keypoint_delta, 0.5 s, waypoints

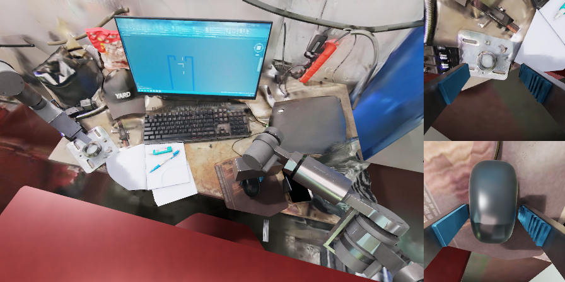R 148 704 257, 0 100 0, 99 0 17, 73. L -448 582 376, 6 99 8, 81 0 -59, 74. Base. Head 15 60. Camera 724, 1 86 51, 100 -1 0

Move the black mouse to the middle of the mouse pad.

R512419493495500498504500500 L500500500503500497496500503 B500500500 E500500
